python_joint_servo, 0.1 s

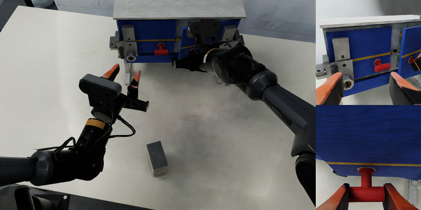R joints 24 111 -82 -11 26 16, 463 -55 167, 63 25 -73, 35 -94 -2, 40. L joints -58 84 -24 -54 -63 29, 333 118 232, 98 -20 -4, -20 -98 -3, 50. Camera 6 -3 704, 47 6 -88, 14 -99 1
right.servo_j([0.421, 1.930, -1.427, -0.184, 0.447, 0.286])
right.gripper.move(0.040)
left.servo_j([-1.017, 1.458, -0.422, -0.941, -1.107, 0.503])
left.gripper.move(0.050)

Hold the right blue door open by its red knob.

right.servo_j([0.471, 1.975, -1.508, -0.362, 0.524, 0.541])
right.gripper.move(0.036)
